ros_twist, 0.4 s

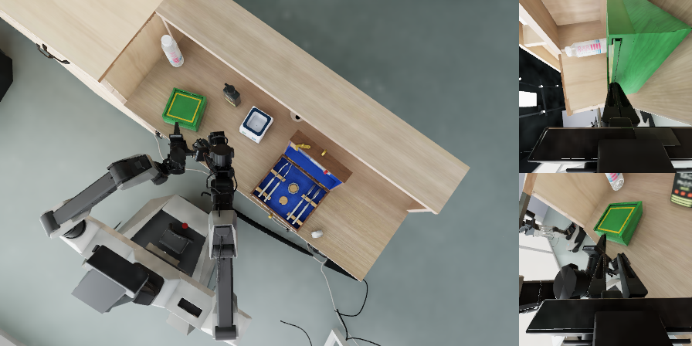R 483 71 168, 34 80 -50, 57 -60 -56, 19. L 501 208 67, 81 55 -21, -22 -4 -97, 0. Camera 355 -239 1499, 10 6 -99, 51 -86 0

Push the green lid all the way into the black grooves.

right_twist: {linear: {x: 0.000, y: 0.000, z: 0.000}, angular: {x: 0.00, y: 0.00, z: 0.00}}
right_gripper: {position: 0.019}
left_twist: {linear: {x: 0.007, y: -0.001, z: 0.000}, angular: {x: 0.00, y: -0.01, z: 0.00}}
left_gripper: {position: 0.000}
